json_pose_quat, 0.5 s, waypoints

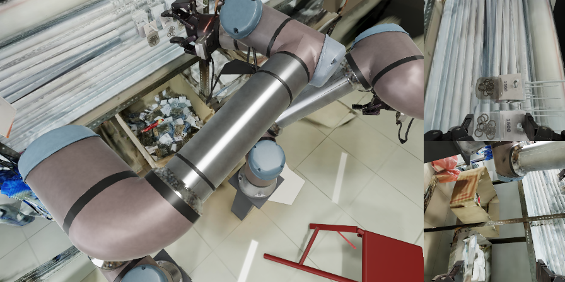R -82 -737 396, 88 43 -22, 25 -3 97, 87. L 399 -243 732, 93 27 -25, 26 -1 97, 67. Camera -88 97 1160, 33 -34 -88, -72 -69 0
{"right": {"position": [-0.082, -0.737, 0.396], "rotation": [0.294, 0.458, 0.632, 0.552], "gripper": 0.087}, "left": {"position": [0.399, -0.243, 0.732], "rotation": [0.348, 0.501, 0.610, 0.505], "gripper": 0.067}}

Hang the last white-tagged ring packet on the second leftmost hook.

{"right": {"rotation": [0.294, 0.458, 0.633, 0.551], "gripper": 0.088}, "left": {"position": [0.322, -0.237, 0.722], "rotation": [0.347, 0.502, 0.610, 0.505], "gripper": 0.088}}
